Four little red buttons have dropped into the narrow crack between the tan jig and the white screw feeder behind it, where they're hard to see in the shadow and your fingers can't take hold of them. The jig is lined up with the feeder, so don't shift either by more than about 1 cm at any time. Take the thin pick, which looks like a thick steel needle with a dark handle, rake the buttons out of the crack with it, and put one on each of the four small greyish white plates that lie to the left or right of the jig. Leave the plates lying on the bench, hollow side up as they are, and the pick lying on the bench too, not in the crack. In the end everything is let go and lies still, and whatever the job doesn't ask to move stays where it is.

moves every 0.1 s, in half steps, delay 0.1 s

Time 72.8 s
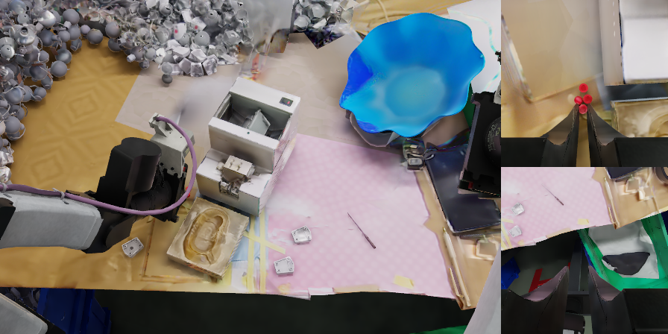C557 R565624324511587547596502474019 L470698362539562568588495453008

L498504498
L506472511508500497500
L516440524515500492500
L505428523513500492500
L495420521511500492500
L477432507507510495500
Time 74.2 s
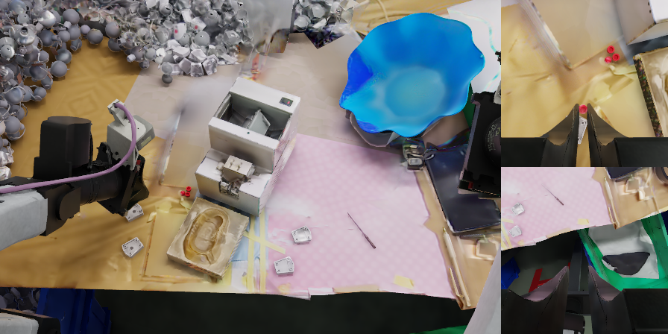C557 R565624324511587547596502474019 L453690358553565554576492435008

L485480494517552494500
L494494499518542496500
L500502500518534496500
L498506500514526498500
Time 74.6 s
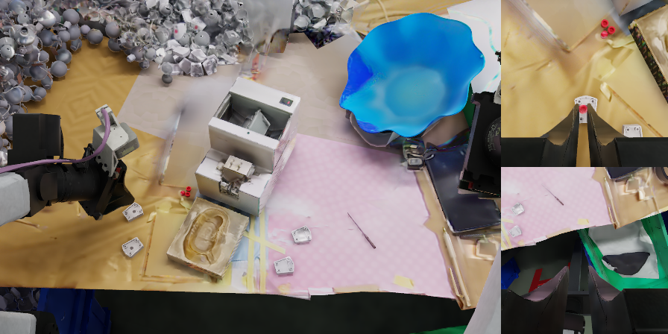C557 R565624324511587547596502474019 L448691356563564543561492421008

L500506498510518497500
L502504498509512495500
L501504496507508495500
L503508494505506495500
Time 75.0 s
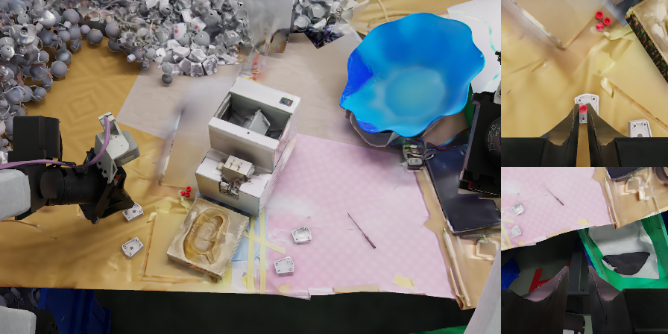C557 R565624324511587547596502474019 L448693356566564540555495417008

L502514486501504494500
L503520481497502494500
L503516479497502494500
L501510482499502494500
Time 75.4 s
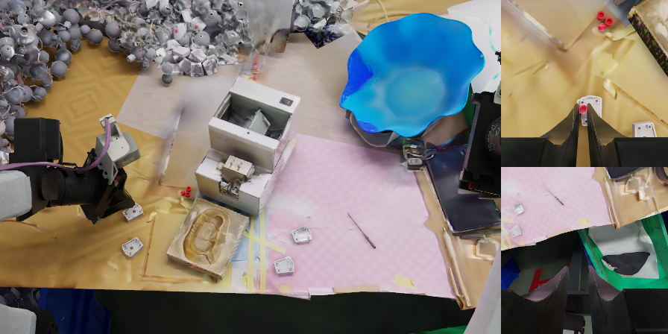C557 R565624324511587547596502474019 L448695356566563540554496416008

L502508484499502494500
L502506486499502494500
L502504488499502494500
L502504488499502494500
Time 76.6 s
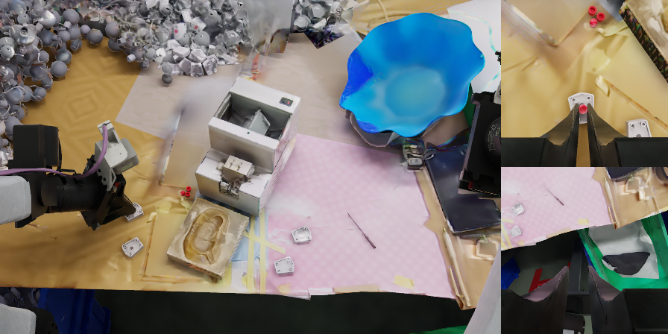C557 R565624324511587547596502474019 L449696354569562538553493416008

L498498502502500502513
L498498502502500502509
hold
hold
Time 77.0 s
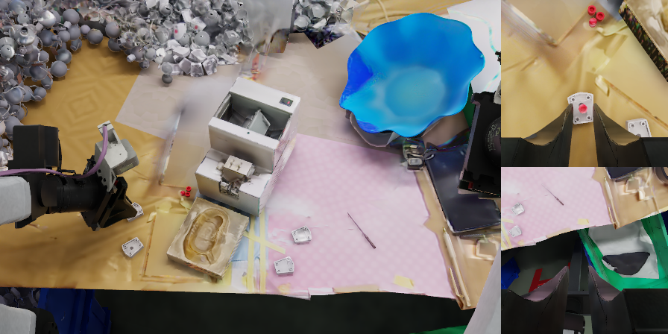C557 R565624324511587547596502474019 L449696353569562539553494416020

hold
L498472516510500501500
L498444531520500501500
L508438525514504502500
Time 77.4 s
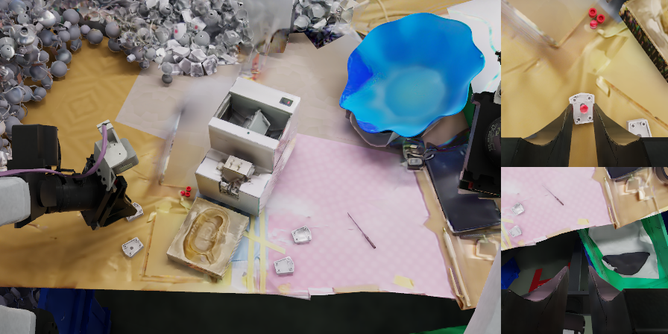C557 R565624324511587547596502474019 L448694354568561540553496415020

L518442516506508501500
L531462516498518500500
L541478516496530501500
L548488524500540502500
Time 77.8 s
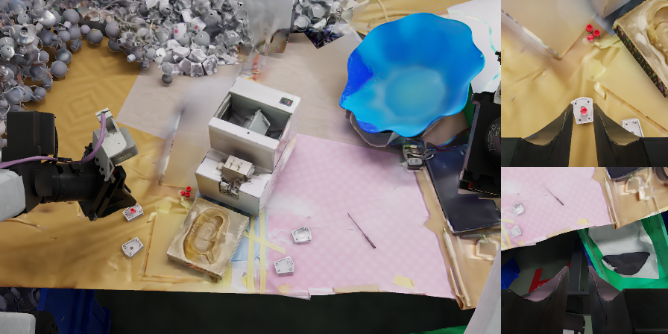C557 R565624324511587547596502474019 L450688355570561537550496413020

L552494523506548501500
L554494525510552499500
L556492526512554498500
L558494526514556498500
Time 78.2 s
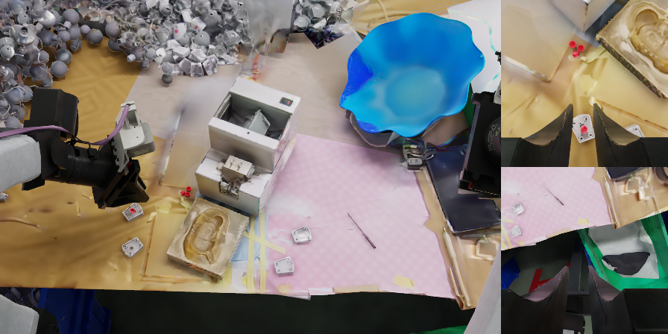C557 R565624324511587547596502474019 L456688357575563519530494405020

L558494528516556496500
L554502527516546496500
L548508526513536494500
L541510518507528495500
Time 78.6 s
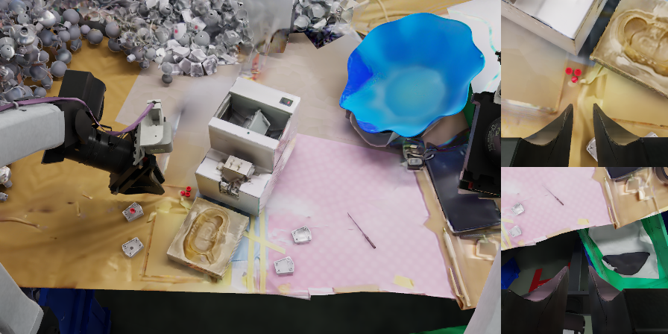C557 R565624324511587547596502474019 L463689360578563504505499400020

L530506514503518495500
L523508509501512496500
L519510505499506496500
L517514504
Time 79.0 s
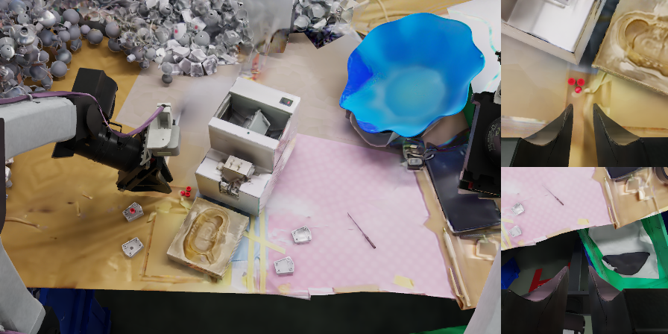C557 R565624324511587547596502474019 L465690361578563499498501400020

L516518502
L516522498496502499500
L515522492494502499500
L512522486490502499500
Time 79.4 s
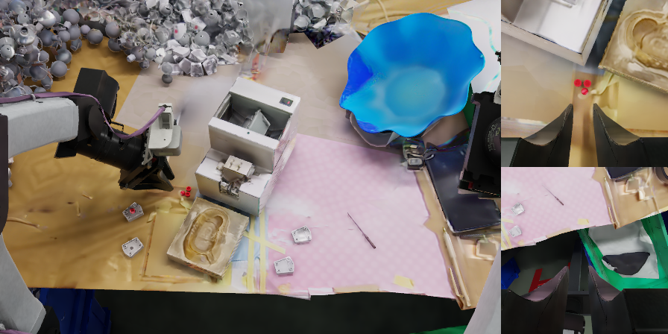C557 R565624324511587547596502474019 L466691363578562501498504400020

L510520484488502500500
L510518486488502500500
L510516488490502499500
L510514488490502499500
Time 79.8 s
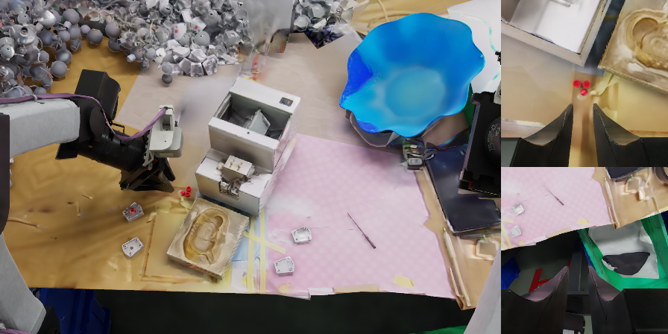C557 R565624324511587547596502474019 L466692363578562500497504400020

L510514488490502499500
L511510490492502499500
L508502497
L506498499
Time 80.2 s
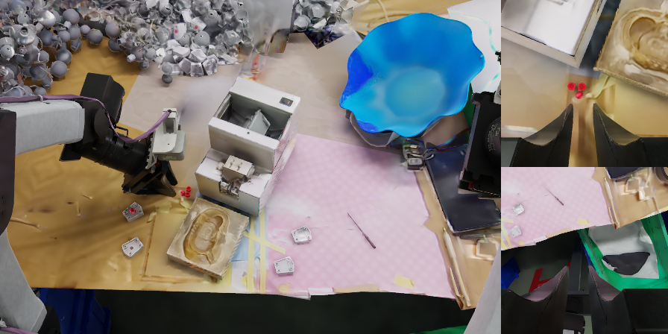C557 R565624324511587547596502474019 L467694362578562497496500400020

L502496502
L503496504
L503496504
L501496506
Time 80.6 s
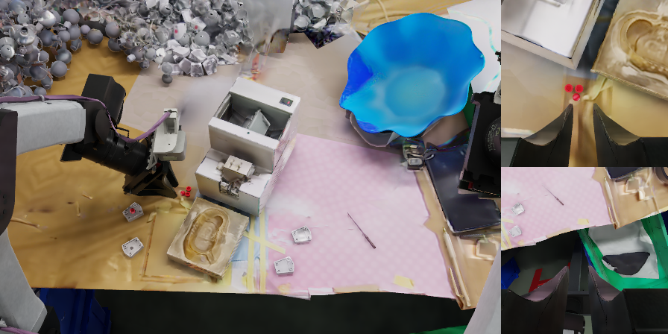C557 R565624324511587547596502474019 L467694361578562497496499400020

L501496506
L501498504
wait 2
L503506504
L505510505
L507514505
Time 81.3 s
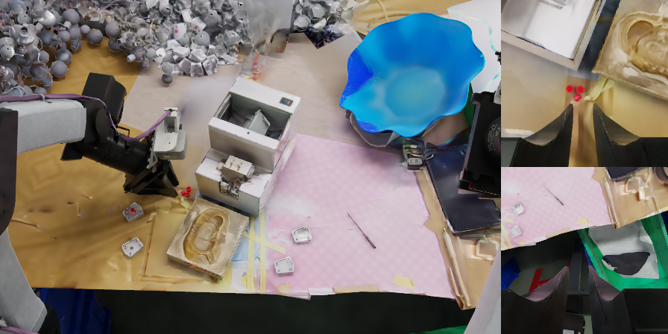C557 R565624324511587547596502474019 L467694361578562496496499400020

L509514507
L509514507
L505512505
L505514503
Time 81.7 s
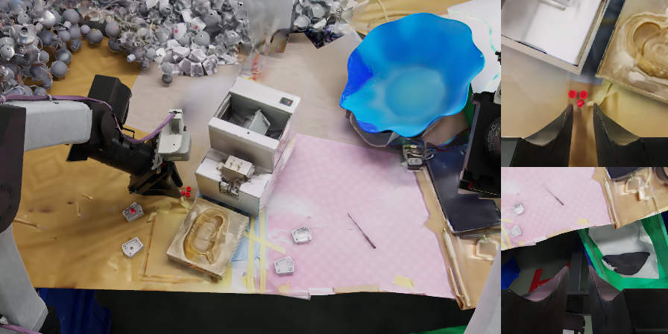C557 R565624324511587547596502474019 L469696362579562496496499400020

L507514505
L505512503
L502508500
L500504500
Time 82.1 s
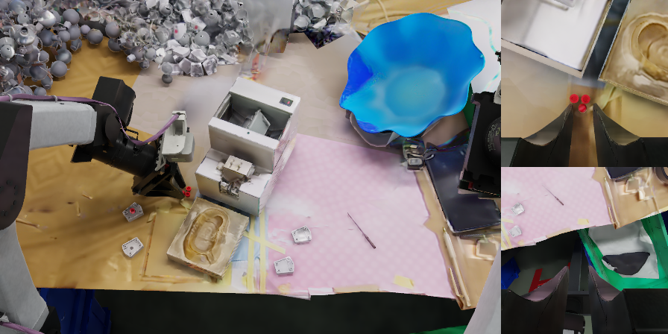C557 R565624324511587547596502474019 L470698363579562496496499400020

hold
hold
L498504500
L498504500
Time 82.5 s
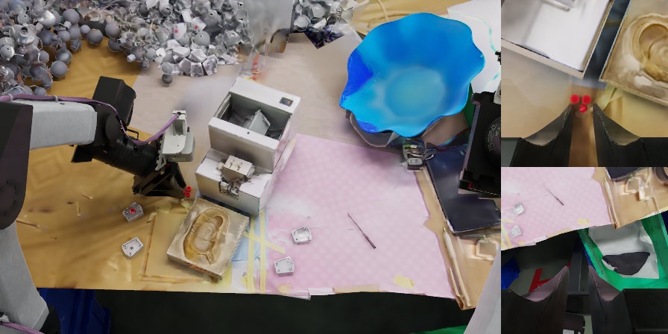C557 R565624324511587547596502474019 L470698363579562496496499400020

L498504498
L498504498
L497504496
L497504496
L497504496
L497504496
L497504496
L497504496
L497504496
L500502498
L500502498
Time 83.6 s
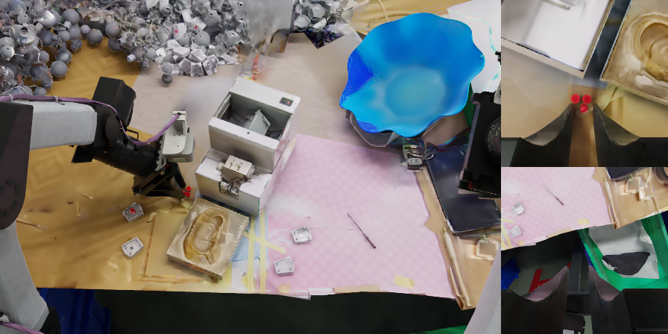C557 R565624324511587547596502474019 L470698363578562496496499400020

hold
hold
L500502500
L500502500500500500486
L500502500500500500486
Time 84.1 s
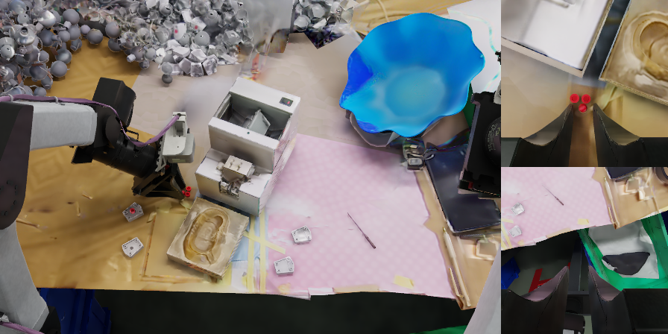C557 R565624324511587547596502474019 L470698363578562496496499400016

L500502498500500500494
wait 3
L502472514508500497500
L506442527518500496500
L495430525516496496500
L485420524512494496500
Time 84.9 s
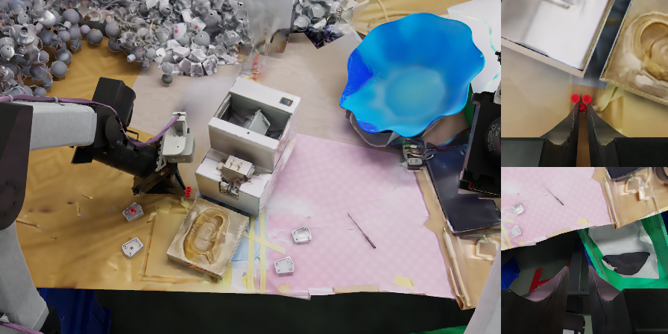C557 R565624324511587547596502474019 L470697363579562497496500400008

L472432500508488499500
L463448479508482499500
L459462465506480499500
L453478454502476498500
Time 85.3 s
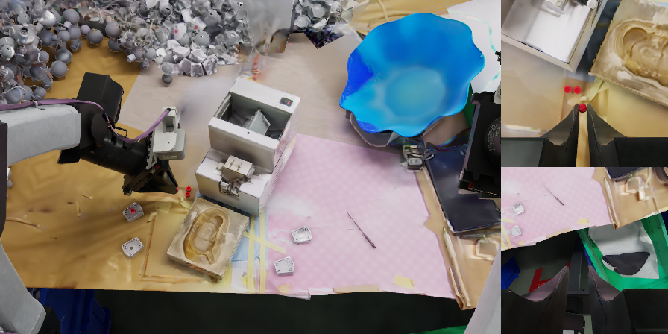C557 R565624324511587547596502474019 L467691359579562501501501400008

L449484453504472499500
L446486447504470499500
L446484447504470499500
L449488451502470500500
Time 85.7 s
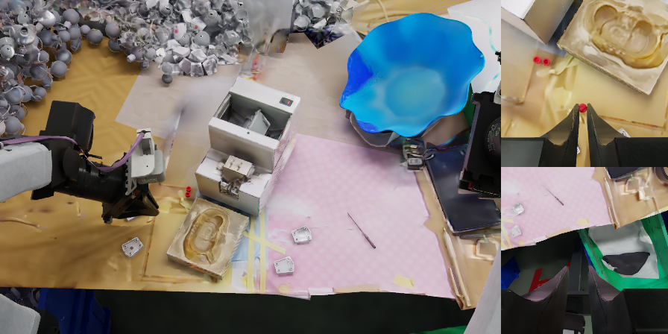C557 R565624324511587547596502474019 L459691348578562511514500401008

L456490458502474500500
L463490467502478500500
L472500476502484500500
L477508483504488499500
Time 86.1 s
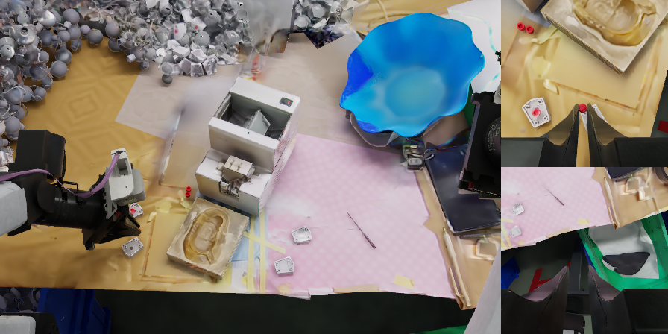C557 R565624324511587547596502474019 L453691340576562520526500403008

L482510486504490499500
L485504496506492499500
L490500503506494499500
L493502507504496499500
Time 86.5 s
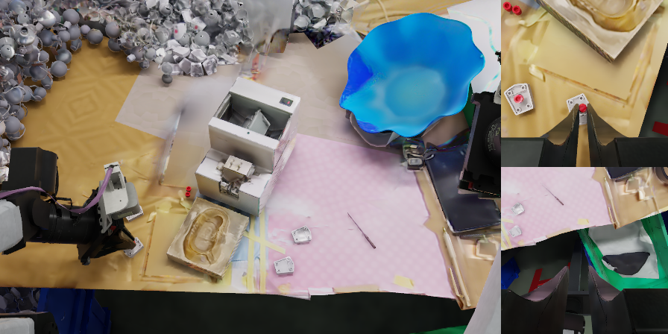C557 R565624324511587547596502474019 L451694336575562523529499404008

L493504507
L495508505500496500500
L494510503
L495506505
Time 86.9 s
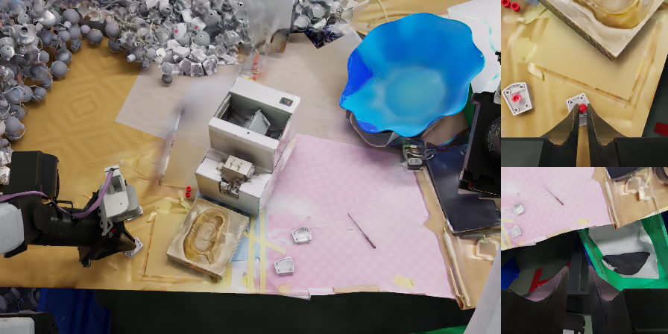C557 R565624324511587547596502474019 L451696336575562523530500405008

L495500505
L495496507
L495496507
L495496507
L495496507
L495496507
L495496507
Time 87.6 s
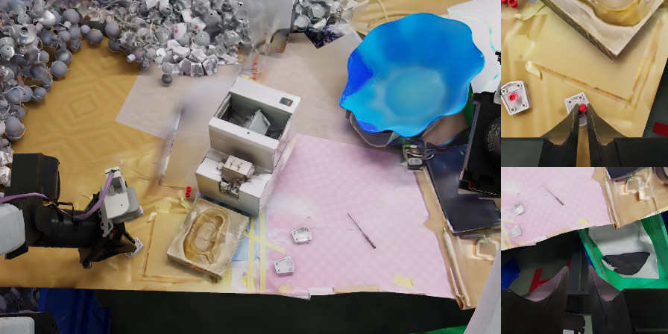C557 R565624324511587547596502474019 L451697336575562523530499405008

L497496505
L499496504
L499496504
L499496504
L499496504
L501496504
L501496504
L500496502
L500496502
L500496502
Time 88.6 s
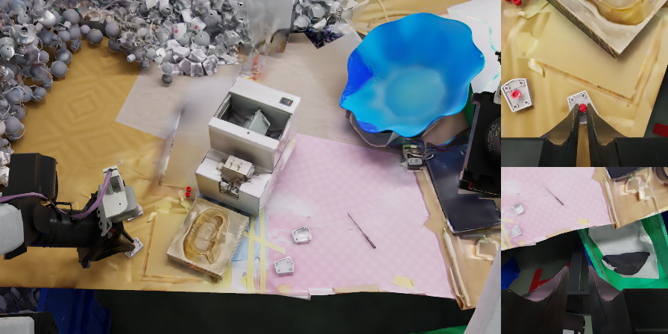C557 R565624324511587547596502474019 L451696336575562524532499405008

hold
hold
L500498502500502500513
L500498502500502500513
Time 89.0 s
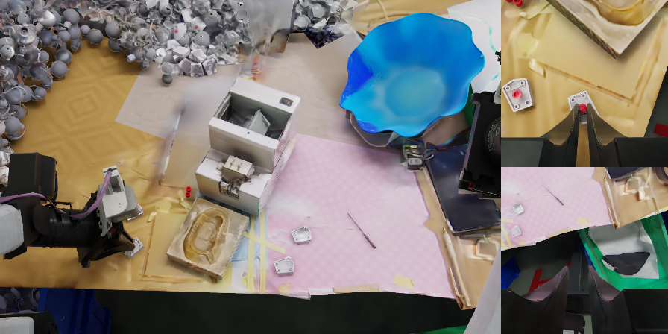C557 R565624324511587547596502474019 L451696336575562524532499405009

L501498504500502500509
hold
hold
hold
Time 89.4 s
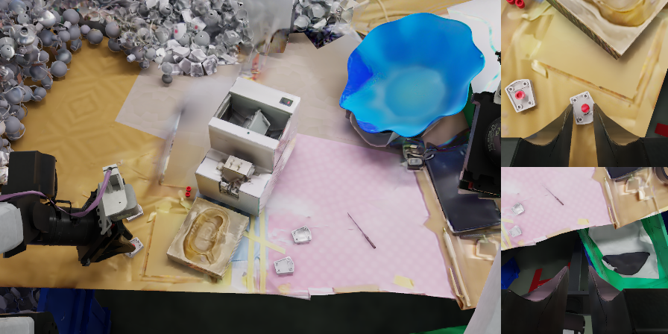C557 R565624324511587547596502474019 L451696337575562524531500405020

L500476514510500501500
L498450531522500501500
L508440525518500499500
L516448512506502499500
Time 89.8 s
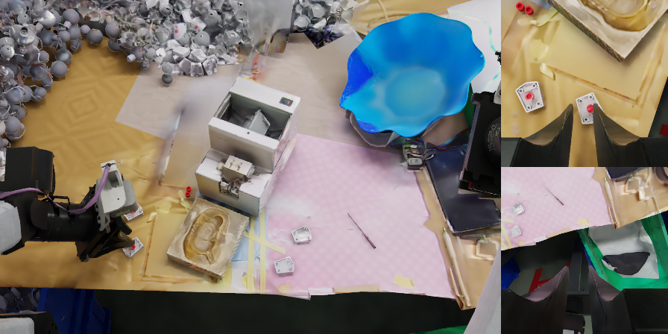C557 R565624324511587547596502474019 L450692339575561527531505405020

L529474506494488497500
L540490513487474496500
L544508524481458497500
L543532520469446494500
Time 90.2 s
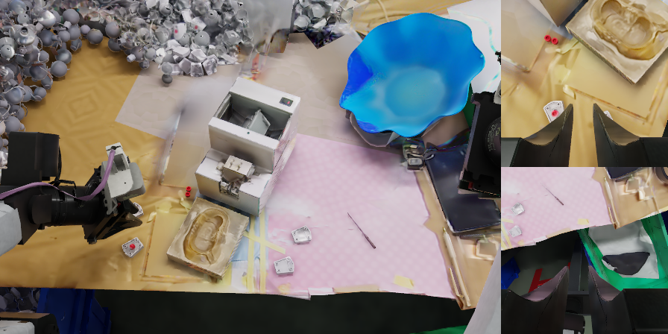C557 R565624324511587547596502474019 L456685345574557534534512407020

L538532525467440495500
L533524534471438494500
L521516531477446495500
L521516535481444497500
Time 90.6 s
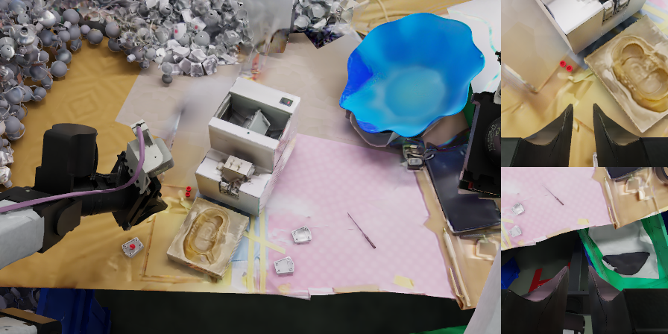C557 R565624324511587547596502474019 L464685351568557546553504415020

L524510543487446496500
L522504539492452497500
L509514533492458499500
L504520528494464499500
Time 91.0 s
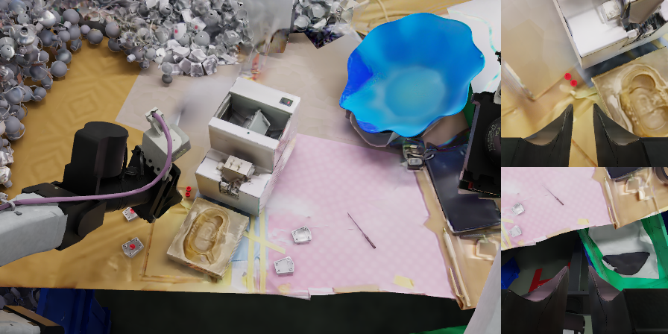C557 R565624324511587547596502474019 L469687356558560555569499428020

L501524522494470501500
L503520518494474501500
L502514516496480501500
L504510518500484498500
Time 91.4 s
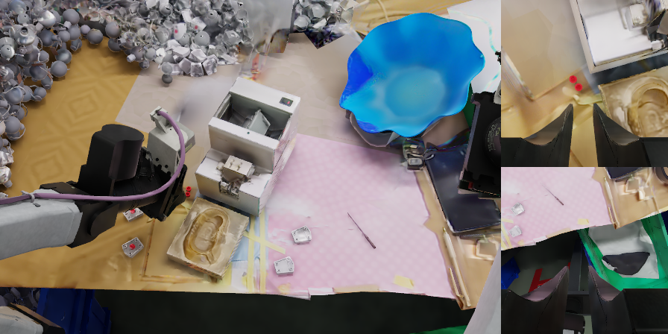C557 R565624324511587547596502474019 L470692358551563559577497436020

L504508516502488498500
L506510513502492500500
L508512511500494500500
L507508507
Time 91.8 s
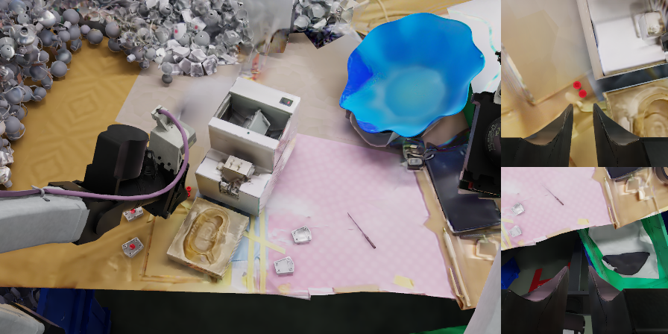C557 R565624324511587547596502474019 L470694360549563560579497439020

L505502505
L505496505504494497500
L505496505504496499500
L505498503
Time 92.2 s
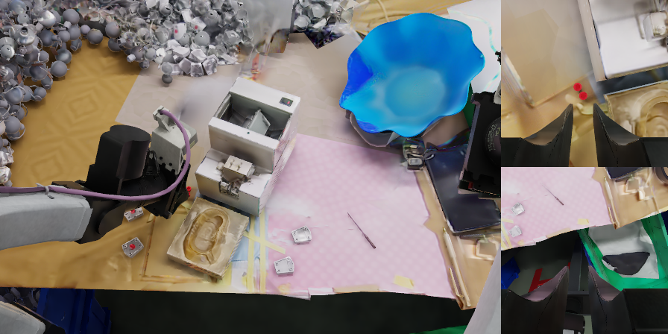C557 R565624324511587547596502474019 L470694361549563561580497440020

L504500501
hold
hold
hold
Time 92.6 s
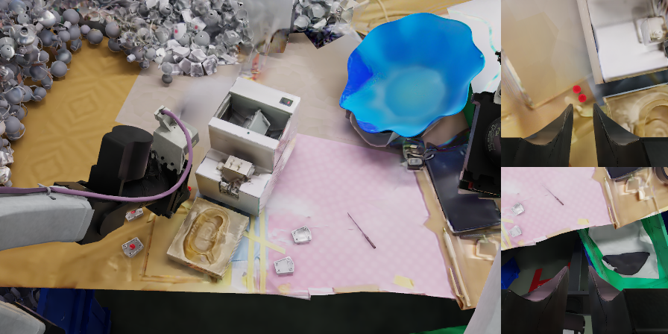C557 R565624324511587547596502474019 L471694361548562562580497440020

hold
hold
L498506502
L497512506500498500500
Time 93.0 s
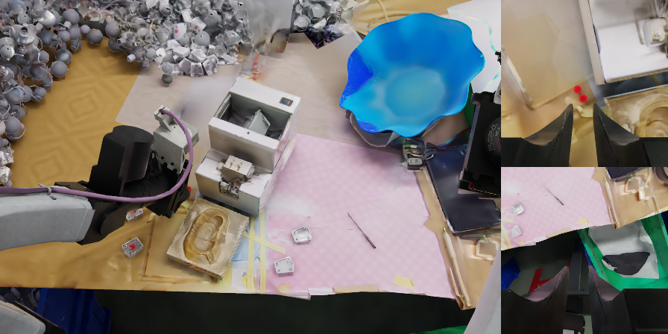C557 R565624324511587547596502474019 L471694361547562562581497441020

L497516506
L497518505
L497518505
L497520505
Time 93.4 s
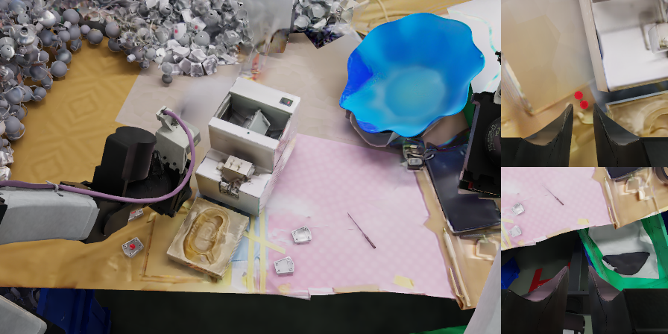C557 R565624324511587547596502474019 L471696363547562563581497441020

L497520505
L494516501
L494510499
L494504499
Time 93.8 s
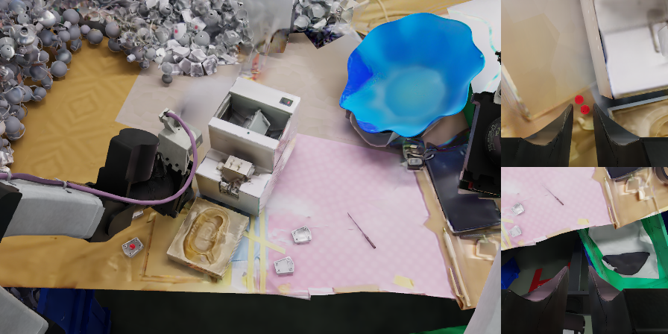C557 R565624324511587547596502474019 L472698364547562563581497441020

L494504499
L494504499
L494504499
L494504499
L496504499
L495504497
L497504496
L497504496
L497504496
L497504496
L497504496
L497504496
L497504496
L497504496
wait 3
L498502498498500500486
L498502498498500500486
L500502498500500500494
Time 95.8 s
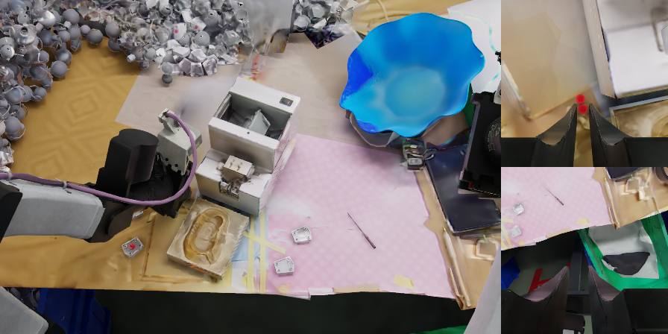C557 R565624324511587547596502474019 L471698364547562563581498442010

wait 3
L503480504504500497500
L505460507509500495500
L510446499507504495500
L515436494505506495500
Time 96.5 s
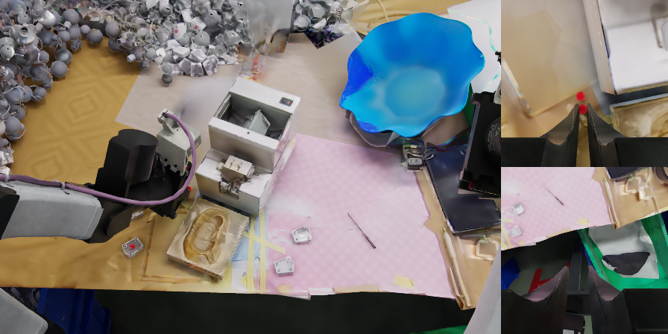C557 R565624324511587547596502474019 L471698363547563562581498442008

L521420479505510495500
L530400471507512495500
L556396468513518490500
L575404471518522487500
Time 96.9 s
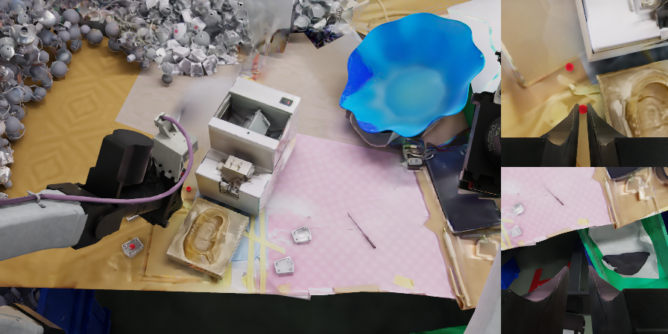C557 R565624324511587547596502474019 L470692354547568557579497439008

L567426474515518490500
L571450474509516493500
L582460478509514493500
L588464482509514493500
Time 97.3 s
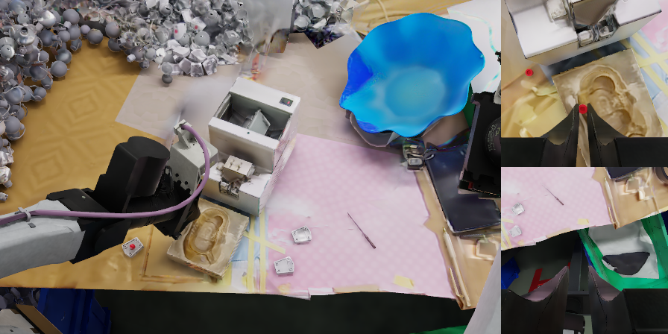C557 R565624324511587547596502474019 L479687346555566551571496429008

L588470480507514493500
L590468479509514493500
L590464479509514491500
L592468479509514491500
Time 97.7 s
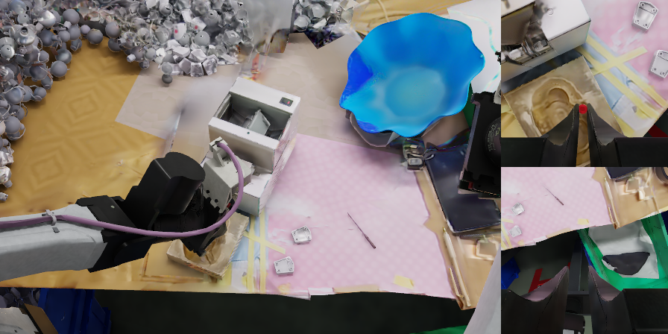C557 R565624324511587547596502474019 L491688339560567545563497422008

L592474477509514491500
L589480475507514491500
L587484474507512491500
L583484476507512491500
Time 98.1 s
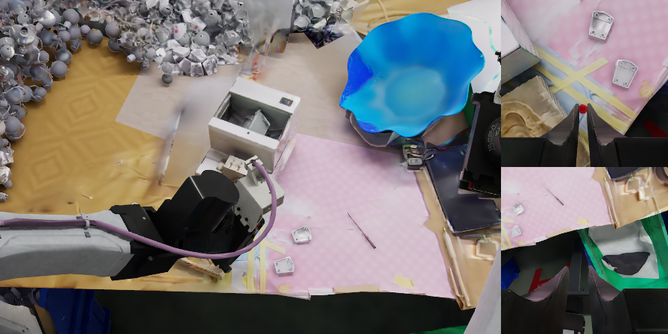C557 R565624324511587547596502474019 L502690333564566539554497416008

L578482479507510491500
L567480487507508489500
L552484497505504489500
L539490503505502491500
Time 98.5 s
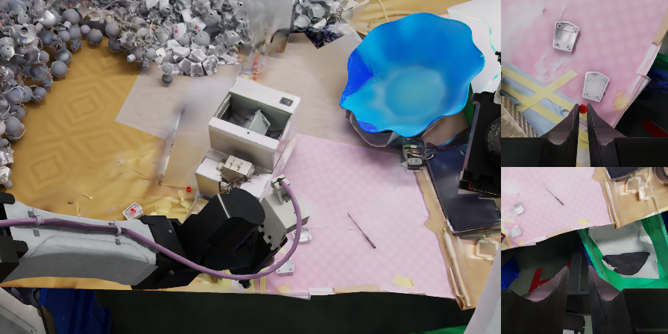C557 R565624324511587547596502474019 L509693328566566535549497413008

L533492505505500493500
L531490504505500493500
L529492502503500494500
L527492502503500494500
